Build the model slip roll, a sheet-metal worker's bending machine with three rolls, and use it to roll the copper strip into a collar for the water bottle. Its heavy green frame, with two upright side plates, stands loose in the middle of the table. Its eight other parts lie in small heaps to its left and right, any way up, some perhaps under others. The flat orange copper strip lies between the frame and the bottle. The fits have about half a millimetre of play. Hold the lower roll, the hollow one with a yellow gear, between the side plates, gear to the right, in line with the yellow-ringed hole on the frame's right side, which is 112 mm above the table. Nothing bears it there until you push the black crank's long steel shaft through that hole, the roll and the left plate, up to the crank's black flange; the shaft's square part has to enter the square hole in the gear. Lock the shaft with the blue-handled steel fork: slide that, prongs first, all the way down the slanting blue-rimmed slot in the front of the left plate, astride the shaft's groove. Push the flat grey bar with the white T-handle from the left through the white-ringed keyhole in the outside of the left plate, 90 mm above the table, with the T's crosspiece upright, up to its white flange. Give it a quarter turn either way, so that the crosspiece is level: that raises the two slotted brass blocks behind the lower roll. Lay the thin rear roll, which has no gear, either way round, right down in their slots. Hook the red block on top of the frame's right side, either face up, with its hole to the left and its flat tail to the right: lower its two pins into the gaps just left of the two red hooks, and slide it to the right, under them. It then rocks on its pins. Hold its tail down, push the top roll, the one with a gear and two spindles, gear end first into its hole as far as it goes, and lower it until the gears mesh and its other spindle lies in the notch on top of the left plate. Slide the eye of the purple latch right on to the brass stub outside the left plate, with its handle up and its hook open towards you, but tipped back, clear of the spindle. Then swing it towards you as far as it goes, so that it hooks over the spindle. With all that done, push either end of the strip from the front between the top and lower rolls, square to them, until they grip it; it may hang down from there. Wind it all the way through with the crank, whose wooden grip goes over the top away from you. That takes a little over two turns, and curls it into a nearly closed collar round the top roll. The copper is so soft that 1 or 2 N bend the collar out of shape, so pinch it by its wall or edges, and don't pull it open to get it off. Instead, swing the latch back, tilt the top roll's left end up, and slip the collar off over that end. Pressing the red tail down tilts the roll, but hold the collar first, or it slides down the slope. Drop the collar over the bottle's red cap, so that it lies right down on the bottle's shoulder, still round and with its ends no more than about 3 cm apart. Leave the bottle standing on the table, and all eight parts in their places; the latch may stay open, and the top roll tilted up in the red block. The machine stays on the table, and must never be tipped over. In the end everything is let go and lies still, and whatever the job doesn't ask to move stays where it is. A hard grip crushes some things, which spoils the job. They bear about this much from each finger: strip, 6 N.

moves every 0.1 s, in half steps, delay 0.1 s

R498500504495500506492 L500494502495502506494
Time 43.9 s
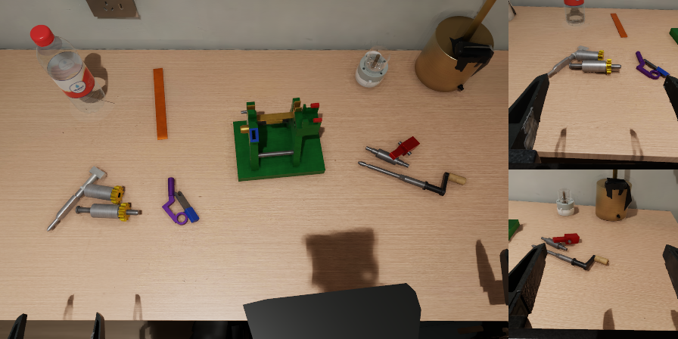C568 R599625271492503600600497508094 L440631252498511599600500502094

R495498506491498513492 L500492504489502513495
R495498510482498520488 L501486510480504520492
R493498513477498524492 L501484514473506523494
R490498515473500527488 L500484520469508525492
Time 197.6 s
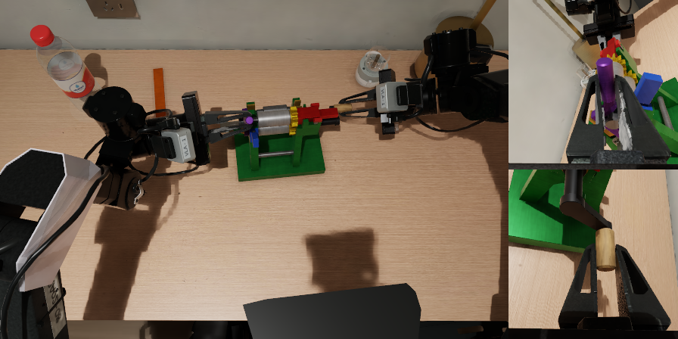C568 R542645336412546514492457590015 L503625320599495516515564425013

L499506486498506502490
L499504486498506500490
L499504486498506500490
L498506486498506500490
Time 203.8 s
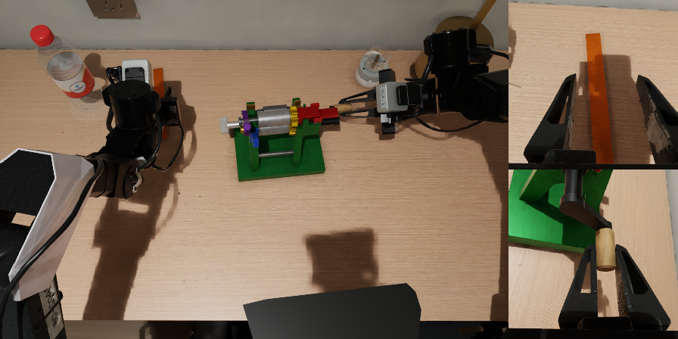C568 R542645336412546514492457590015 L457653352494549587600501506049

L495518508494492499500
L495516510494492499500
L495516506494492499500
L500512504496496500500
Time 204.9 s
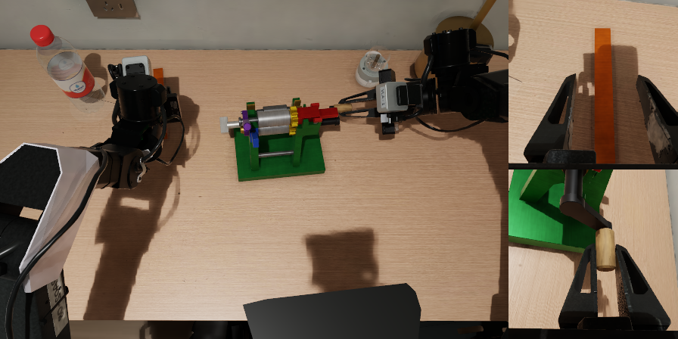C568 R542645336412546514492457590015 L456656354489553584599501513049

hold
hold
hold
L497518510500500498482
L496534520500498498482
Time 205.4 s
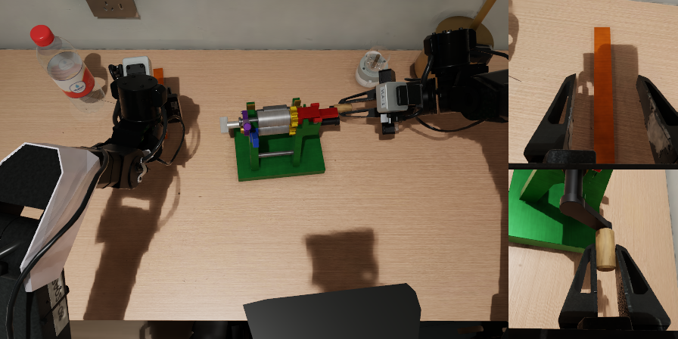C568 R542645336412546514492457590015 L456656354489553584599500513042

L494534515498498500490
L493536511
L493530509
L493530509
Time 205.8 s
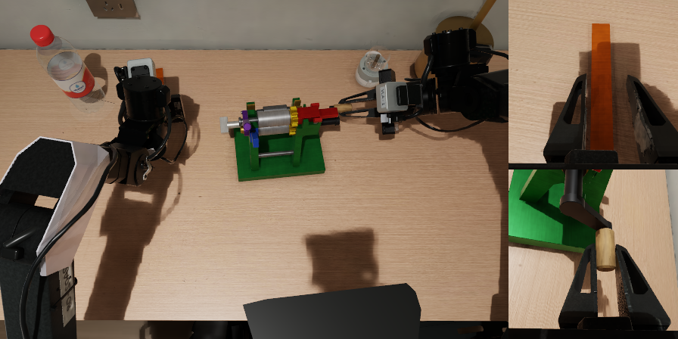C568 R542645336412546514492457590015 L456661357489553584599500513032

L493524505
L494520503
L494516501
L494518501
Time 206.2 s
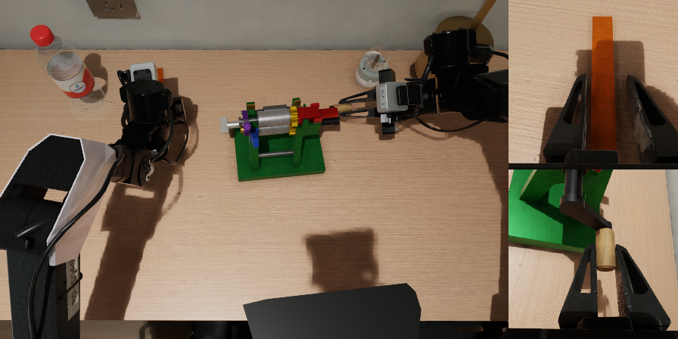C568 R542645336412546514492457590015 L456665358489553584599500513032

L494516499
L494518497
L494518497
L494512499
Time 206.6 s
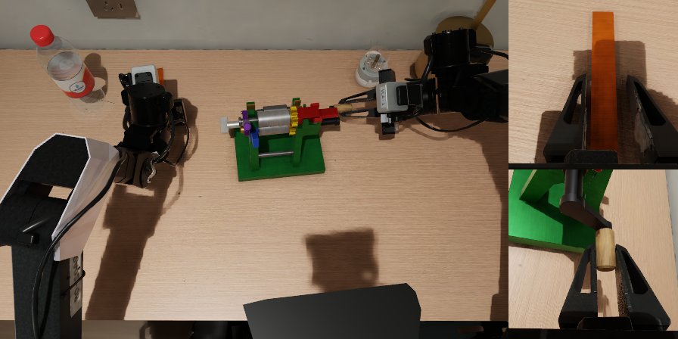C568 R542645336412546514492457590015 L456667358489553584599499514032

L494512497
L494510497
L494510497
L494510495498500502486
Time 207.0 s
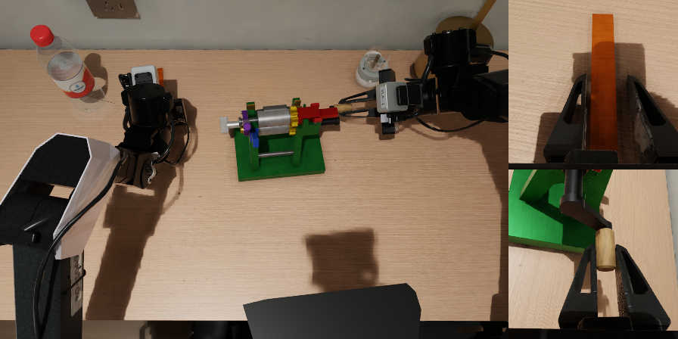C568 R542645336412546514492457590015 L456667358489552585599499514032

L494510495498500502486
L496510496498500502491
L500510496
L500508496
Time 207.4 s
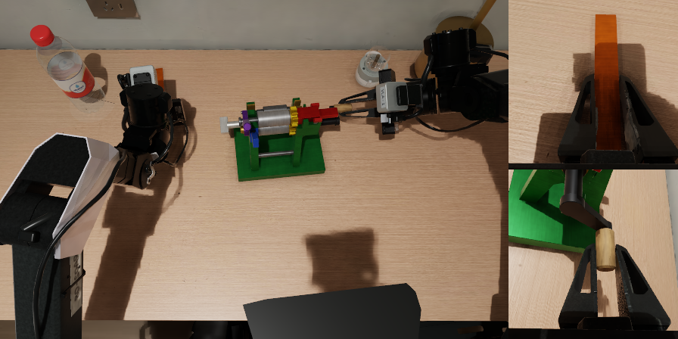C568 R542645336412546514492457590015 L455667358488551585599499514020

L500508496
L500508498
L500508498
L500508498
L500508498
L500506498
L500506498
L500506498
L500508498
L500486498
L500464500
L512446485500500500500
L521428472
L533420457508500497500
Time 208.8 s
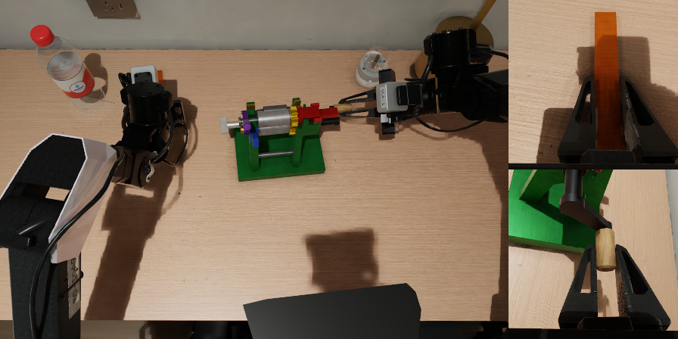C568 R542645336412546514492457590015 L456667355487556582599502514020

L539408454513500495500
L536404460517500496500
L533404457517502494500
L529408451517500494500
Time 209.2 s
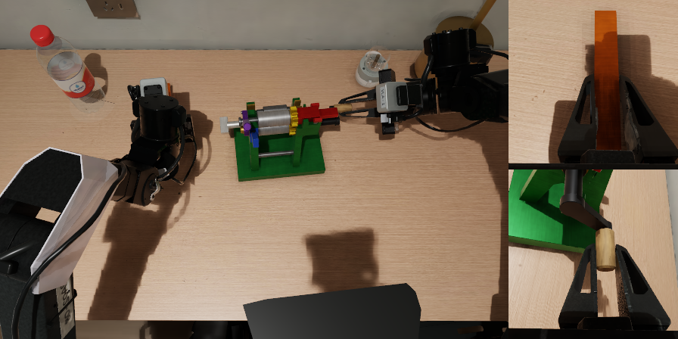C568 R542645336412546514492457590015 L462662345487558581599503513020

L528408445517500496500
L521418468517500494500
L520422466515500492500
L519422456515500494500
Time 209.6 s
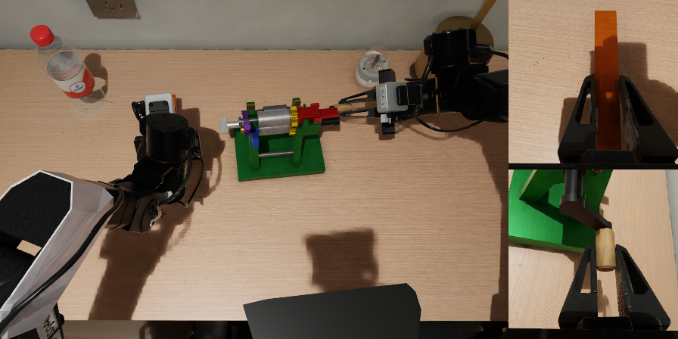C568 R542645336412546514492457590015 L465656334488557581599503513020

L524420440515502494500
L520428464515500494500
L522426466515500494500
L529426457515500494500
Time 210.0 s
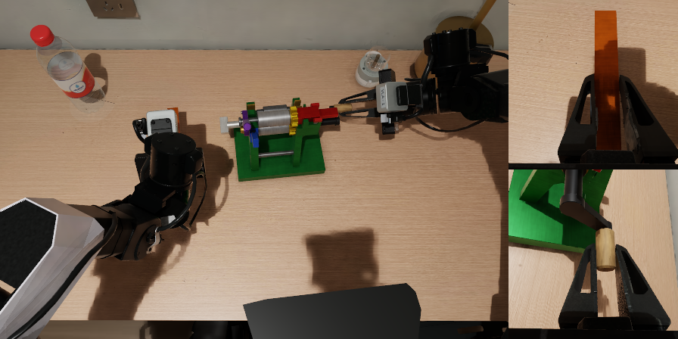C568 R542645336412546514492457590015 L468652324488557581599504512020

L536422444515500492500
L528432465513500491500
L530432465513502491500
L531432455513500491500
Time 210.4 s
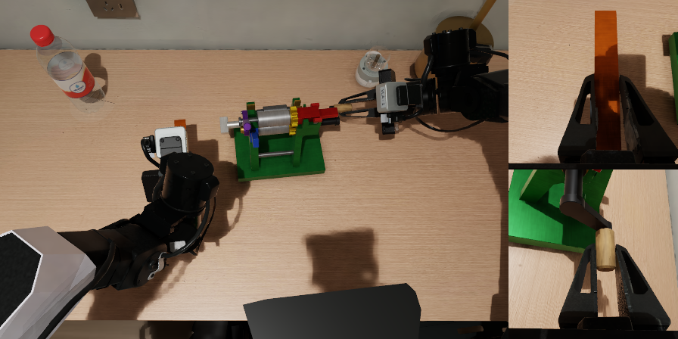C568 R542645336412546514492457590015 L473647315487556582599505512020

L542426444513502489500
L530438465513502489500
L534438467513502489500
L539438458511500489500
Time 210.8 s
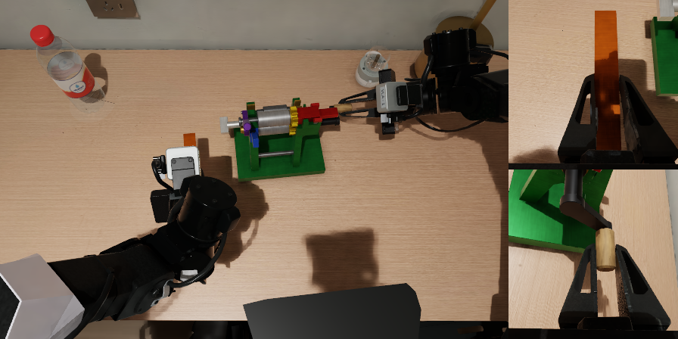C568 R542645336412546514492457590015 L478642306488555582599505512020

L552436447511502489500
L538442468511502489500
L545448471509504489500
L552450467509500489500
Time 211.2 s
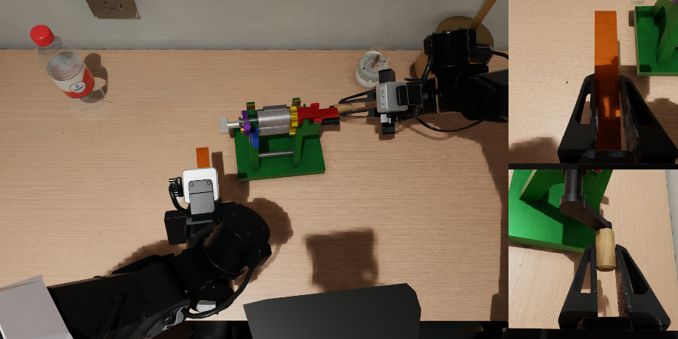C568 R542645336412546514492457590015 L485638297488555583599505511020

L562452462509502489500
L573466474507504491500
L551480489505504492500
L528486499505502494500
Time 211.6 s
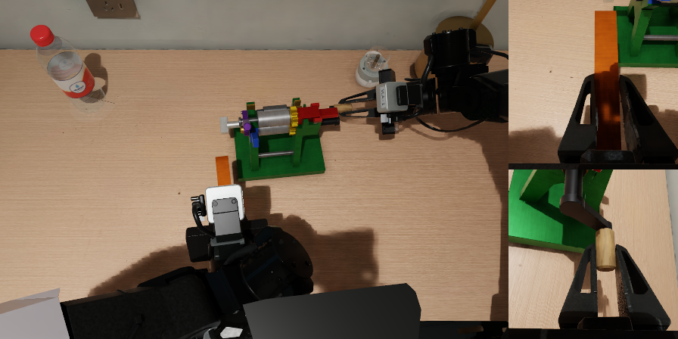C568 R542645336412546514492457590015 L494633291490553584599502510020

L508484503505498492500
L504482504505498492500
L504480504505498492500
L504480504505498492500
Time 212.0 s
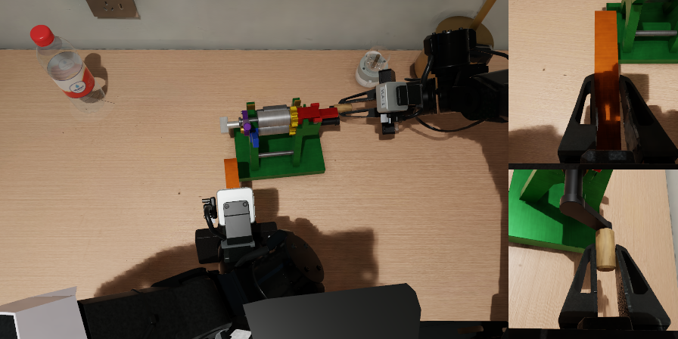C568 R542645336412546514492457590015 L496634291490553584599503510020

L504482504505498492500
L502486502503498494500
L500490502
L500492500
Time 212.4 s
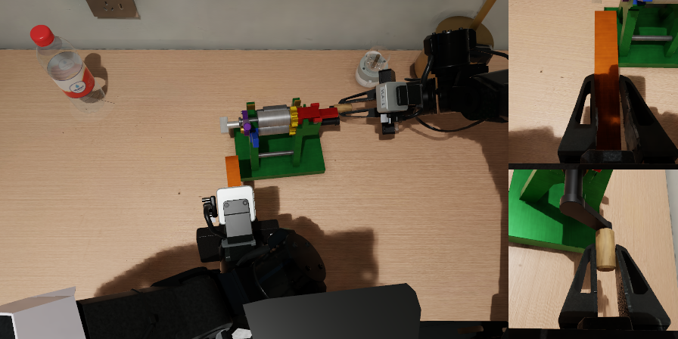C568 R542645336412546514492457590015 L497633291491552585599501510020

L498494500
L498496500
hold
hold
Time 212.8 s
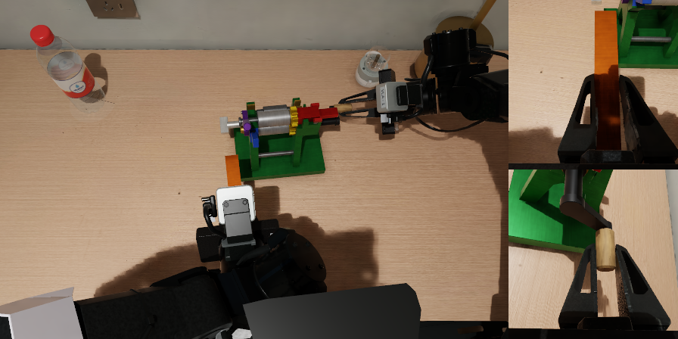C568 R542645336412546514492457590015 L497632291491552585599501511020

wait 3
L515506508
L529514515500502500500
L544520521
L552536522498504504500
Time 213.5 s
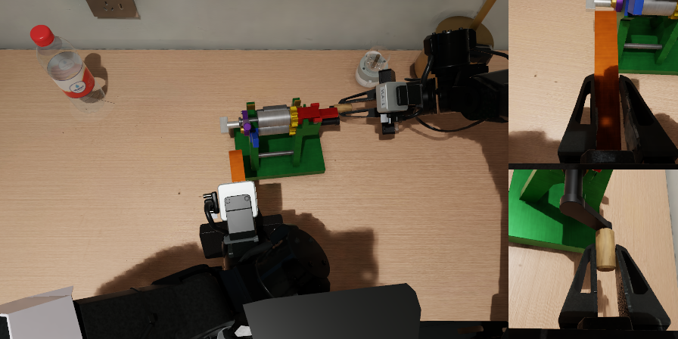C568 R542645336412546514492457590015 L499631293492551586599497511020

L558536518498504504500
L557532514497502506500
L543526509497502506500
L533524512497502506500
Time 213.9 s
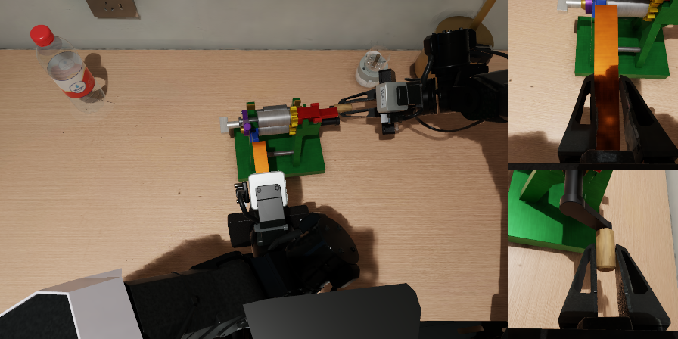C568 R542645336412546514492457590015 L508632296493550586599496510020

L527522515497502506500
L524520517497502506500
L519522514495500506500
L510522515495500506500
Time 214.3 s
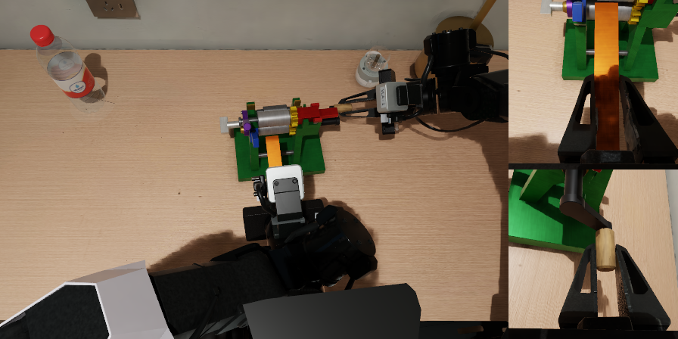C568 R542645336412546514492457590015 L513633299494550586600497509020

L508520517
L506518517
L506518519
L506518515
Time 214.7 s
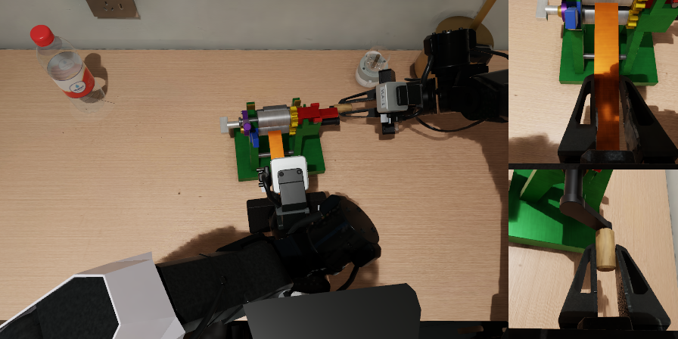C568 R542645336412546514492457590015 L513633301493551586600498509020

L505518509
L504518504
L504518502
L504518502
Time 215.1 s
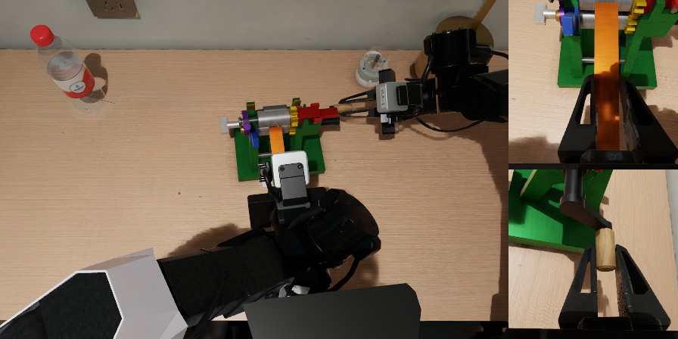C568 R542645336412546514492457590015 L514633303493551586599497510020

L504518500
L502514500
L502508500
hold
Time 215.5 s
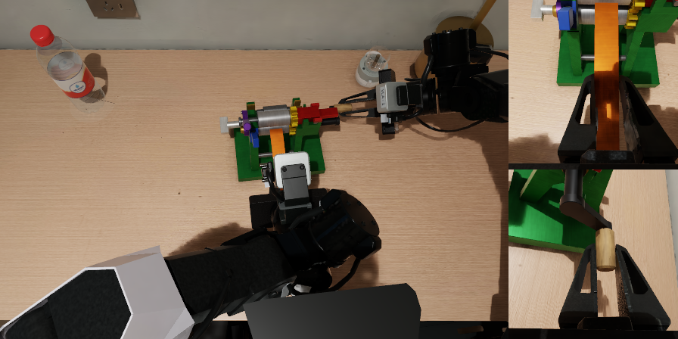C568 R542645336412546514492457590015 L514635303492551585600499509020

hold
hold
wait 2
L500500502496500500500
L500504502490500499500
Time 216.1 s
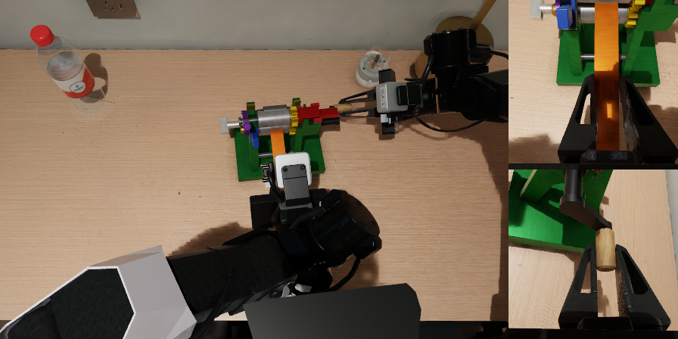C568 R542645336412546514492457590015 L514635303493552585600500509020

L498504502486498499500
L498506502482498498500
L500506504484500498500
L500506504488500501500
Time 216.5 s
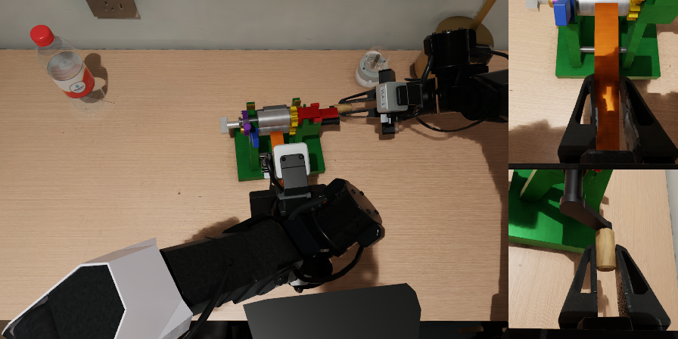C568 R542645336412546514492457590014 L514636303494561579600499509020

L498504502492498501500
hold
hold
hold
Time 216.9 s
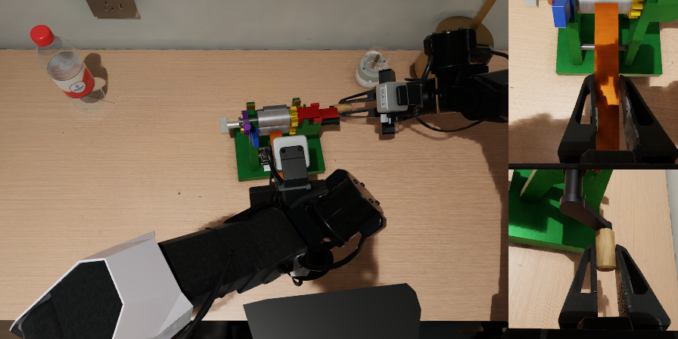C568 R542645336412546514492457590014 L514637304493563577600500510020

hold
hold
hold
hold
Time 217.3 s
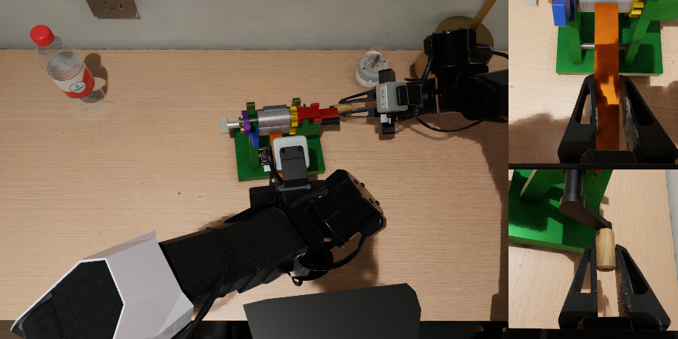C568 R542645336412546514492457590014 L514637303493564577600500510020

L501498506496500500500
L501496514492500499500
L498494520
L498498520
L498502516
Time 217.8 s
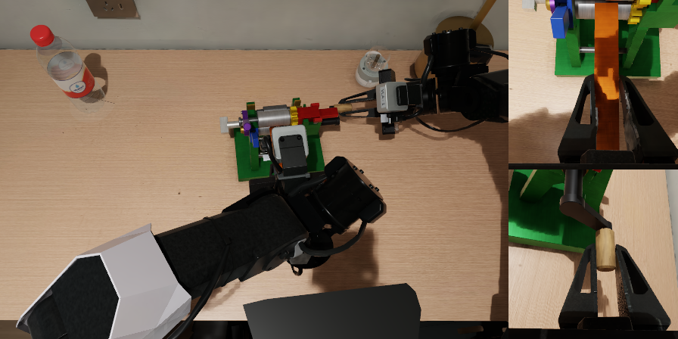C568 R542645336412546514492457590014 L514636306493566575599499510020

L499502514
R499506494 L499500512
R499512488500498500500 L499500510
R500516484 L499500508
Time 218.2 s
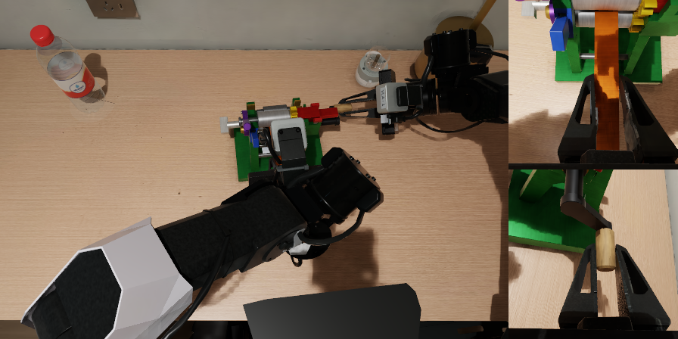C568 R542645336412545514492456590014 L514636308493567574599500510020

R500516480 L499498508
R500514478 L501498508
R500514478 L499498510
R500510478 L499500508
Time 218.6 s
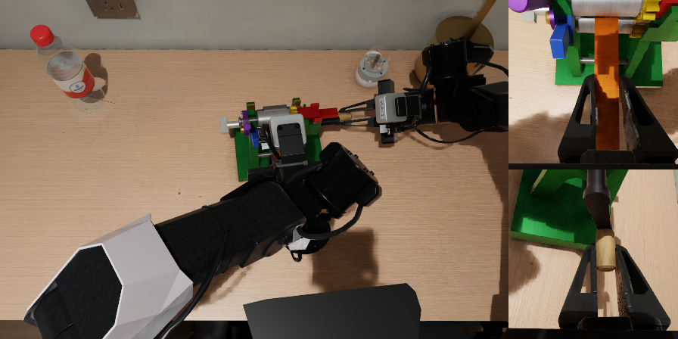C568 R542649333412546514492457590014 L514636310493567574599500510020

R501508476 L499500508
R501504474 L501500508
R501502474 L501500508
R501498474 L499500506500502500510
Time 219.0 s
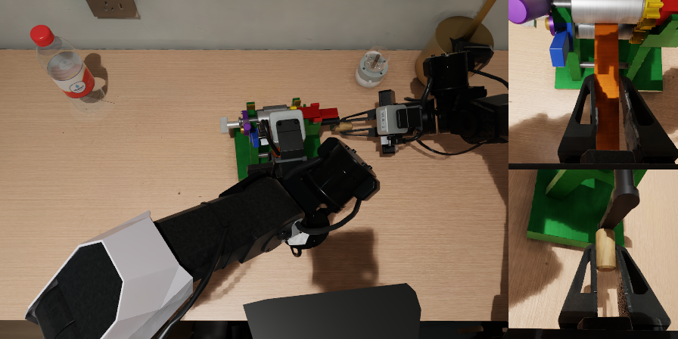C568 R543650329412546514491457590015 L514636311493566574599500510020

R501496476 L500500502500502500510
R501490472 L498476500500500500507
R501486470 L496456498
R502476464 L490432501504500498500
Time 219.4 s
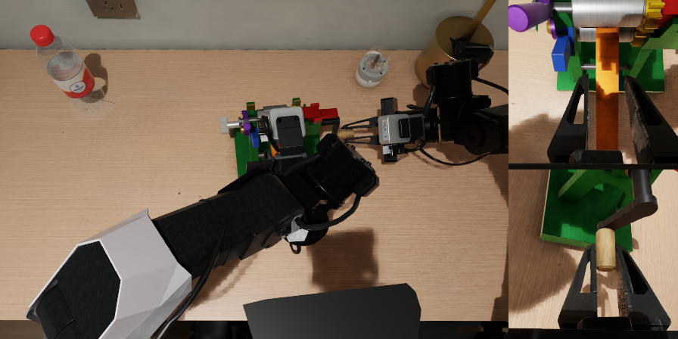C568 R543649325412546514492456590015 L513633312492567574599501510029

R502468464 L480424502506502499500
R501472474 L484438500506502499500
R500464482 L468430501508500497500
R499456488 L450428501510500497500
